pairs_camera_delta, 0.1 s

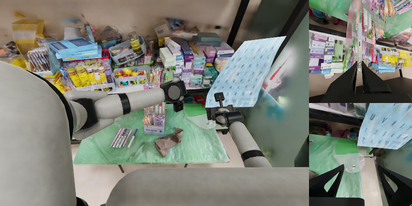R 365 47 800, 17 -8 98, 97 -16 -18, 89. L 52 -69 697, -33 -3 94, -89 34 -30, 11. Base. Camera 781, -2 -70 -71

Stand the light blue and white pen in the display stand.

R: grip=-1 | L: position x=+0 y=+12 z=+11 rotation rx=-0.2 ry=-0.1 rz=+0.4 grip=-5 | base forward=+0 left=+0 turn_left=+0.0
